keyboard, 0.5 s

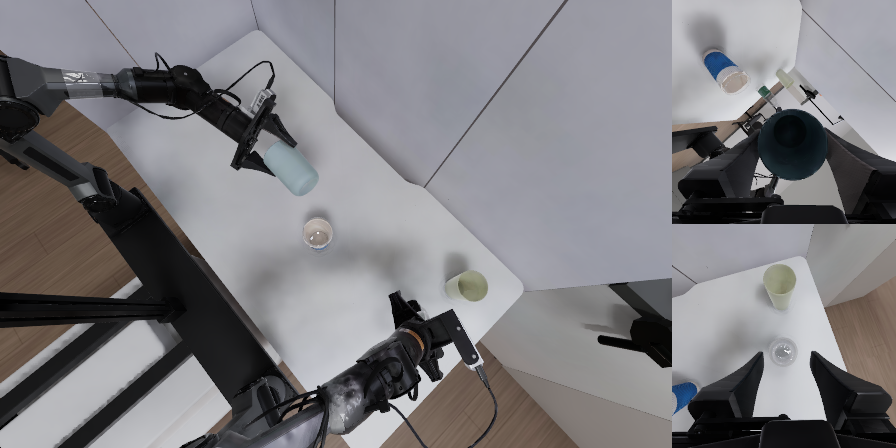R 180 645 -27, 46 86 22, 43 0 -91, 59. L -110 562 304, 81 32 -49, 57 -66 50, 70. Camera 832, 0 96 27, 100 0 0

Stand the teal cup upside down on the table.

R> a46 r30 w40 i6 e3 j12 L> x40
